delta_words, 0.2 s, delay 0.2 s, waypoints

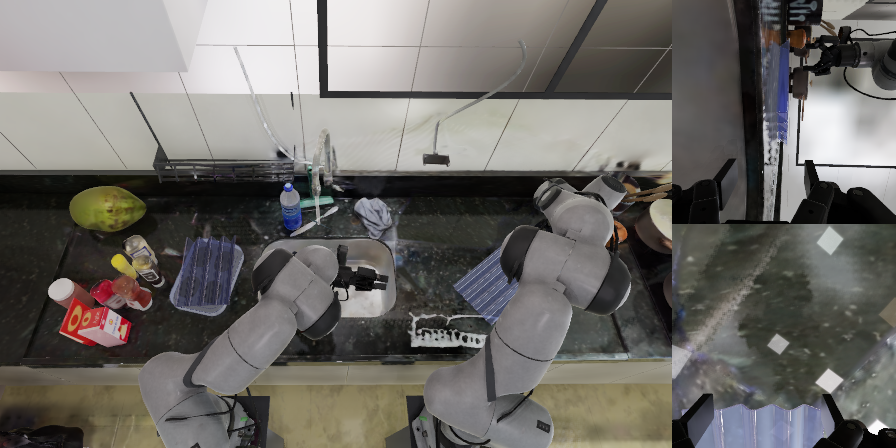R 691 1181 607, -10 99 -7, 61 1 -79, 88. L 175 1247 527, 99 0 -14, 0 -100 1, 60. Camera 1257, 1 86 52, 100 -1 0

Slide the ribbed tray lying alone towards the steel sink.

R left 22 down 58 near 12 tipaway 0 L right 0 tipaway 0 open 1
